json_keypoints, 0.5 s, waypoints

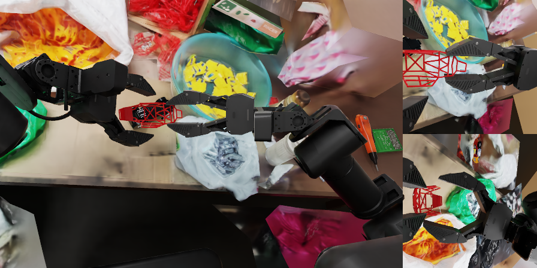R 425 38 202, 23 83 -50, 83 10 54, 40. L 432 80 178, 11 -81 -57, -95 8 -29, 87. Camera 144 204 727, 38 -36 -85, -15 -93 33
{"right": {"points": [397.0, -61.6, 262.4, 400.0, 35.2, 185.5, 449.8, 41.1, 218.1]}, "left": {"points": [419.6, 177.9, 247.2, 381.0, 84.6, 163.0, 483.6, 76.2, 193.8]}}

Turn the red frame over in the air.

{"right": {"points": [397.8, -63.0, 259.5, 424.2, 30.8, 188.7, 425.4, 41.2, 205.7]}, "left": {"points": [419.5, 178.0, 247.2, 380.7, 84.8, 162.8, 483.9, 76.4, 193.9]}}
